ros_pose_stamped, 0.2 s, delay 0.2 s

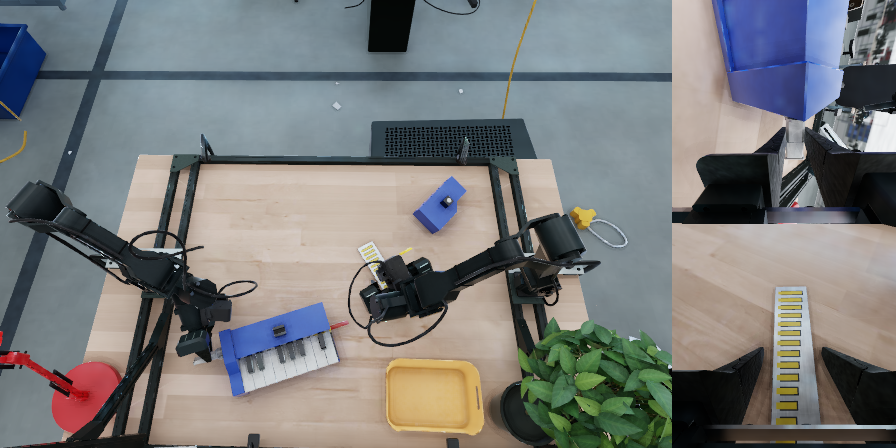R 20 -110 13, 55 32 -77, 50 -87 0, 67. L -180 308 50, -73 -24 -63, -60 -20 77, 20. Camera -293 -2 1013, 42 2 -91, 1 -100 -2
right_pose: {position: {x: 0.0199, y: -0.1099, z: 0.0125}, orientation: {x: -0.909, y: -0.241, z: -0.329, w: 0.090}}
right_gripper: {position: 0.0666}
left_pose: {position: {x: -0.1802, y: 0.3075, z: 0.0500}, orientation: {x: 0.732, y: -0.531, z: -0.251, w: 0.346}}
left_gripper: {position: 0.0198}

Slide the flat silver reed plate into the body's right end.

right_pose: {position: {x: 0.0215, y: -0.1088, z: 0.0113}, orientation: {x: -0.908, y: -0.241, z: -0.329, w: 0.090}}
right_gripper: {position: 0.0348}
left_pose: {position: {x: -0.1804, y: 0.3075, z: 0.0500}, orientation: {x: 0.732, y: -0.531, z: -0.251, w: 0.346}}
left_gripper: {position: 0.0069}
